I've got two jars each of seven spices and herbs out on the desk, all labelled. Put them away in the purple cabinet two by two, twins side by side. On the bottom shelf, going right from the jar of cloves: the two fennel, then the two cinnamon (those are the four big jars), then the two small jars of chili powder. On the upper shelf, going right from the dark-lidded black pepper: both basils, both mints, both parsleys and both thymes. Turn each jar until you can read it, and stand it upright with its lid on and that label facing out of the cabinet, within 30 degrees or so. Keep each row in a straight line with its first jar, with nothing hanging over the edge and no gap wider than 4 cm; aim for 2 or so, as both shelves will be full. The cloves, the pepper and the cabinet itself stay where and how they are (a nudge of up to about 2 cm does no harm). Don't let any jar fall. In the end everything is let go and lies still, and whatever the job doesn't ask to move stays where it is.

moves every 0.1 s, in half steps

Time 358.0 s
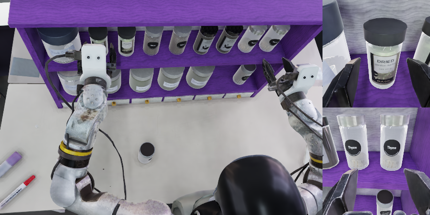C565 R594642353478511597598500522052e626658277 L483638354497515599600499504053e475650270

R441520458512476503500 L498498488
R440526464510476501500 L498498488
R438534468508476501500 L498498488
R433542469504474500500 L496498485
R452534478502482498500 L495498489
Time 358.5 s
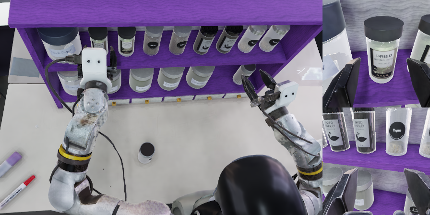C565 R581648345460505592592501540052e624666271 L484637352496515599600499504053e474650269

R452536478502482498500 L498498488
R447544475500480498500 L498498486
R435552470500474500500 L498498484
R451538476500480500500 L496496487
R451540474498480498500 L497498479
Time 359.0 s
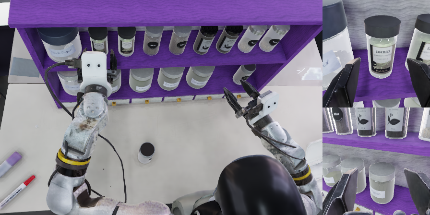C565 R570655340448503585585500553052e621671269 L484637349496515599600499504053e473651266

R445546469498478498500 L498498469498496500500
R436554462496474498500 L501496462
R451540470498480500500 L502494472
R452540466496480498500 L500496468500496500500
R448546461496478498500 L501496462
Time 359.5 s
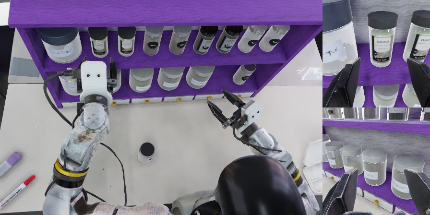C565 R560663334435505576576499565052e619674267 L484637343494516598600498506053e472651262

R439556454495474495500 L502494454498496502500
R454542464494480497500 L502490466
R457542460493478495500 L499496474
R451548454491476493500 L499502478496500500500e501512494
R442554446489472493500 L497506475e501514492
